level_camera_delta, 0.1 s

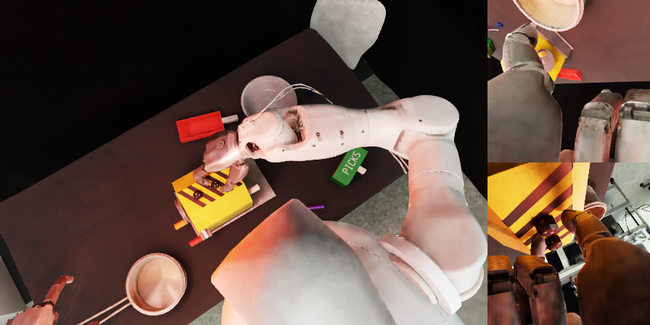R -71 836 179, -15 91 -38, 91 -2 -42, 30, tips -53 -73 197, -50 -112 198, -28 -77 96, -8 -81 89, 10 -88 81. L -365 816 -101, 27 94 21, -62 0 78, 98, tips -67 38 195, -71 155 195, -29 79 95, -10 81 92, 9 87 81. Camera 1038, 0 96 27, 100 0 0

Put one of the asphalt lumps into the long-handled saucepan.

R500489500500500500503t500499500i500500500 L500500500i500500500
